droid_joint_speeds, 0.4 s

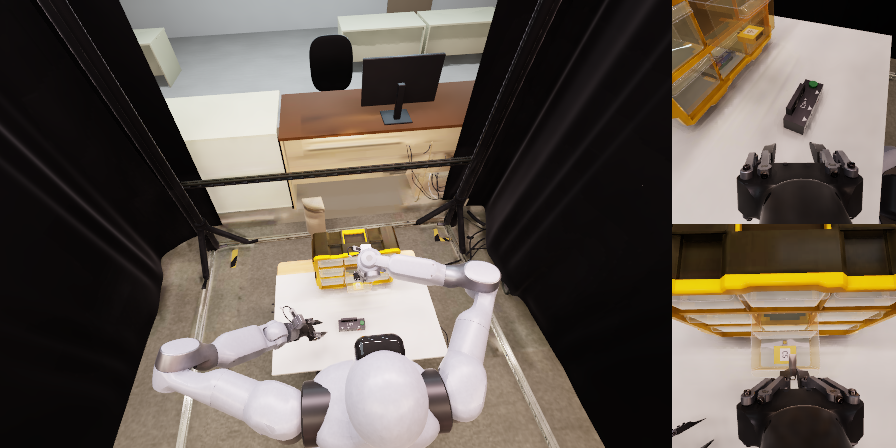R joints 29 58 -66 100 161 -20 74, 505 -64 245, 26 0 -97, 0 -100 0, 10. L joints -21 -23 101 -112 -57 6 5, 367 129 90, 28 -61 -75, -91 -42 0, 49. Camera -80 74 1383, 63 -3 -78, -9 -100 -3

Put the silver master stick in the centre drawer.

[-0.13, 0.15, -0.04, -0.48, 0.01, -0.35, -0.15, 0.95, 0.06, 0.03, -0.08, -0.01, 0.02, 0.04, 0.02, 0.44]
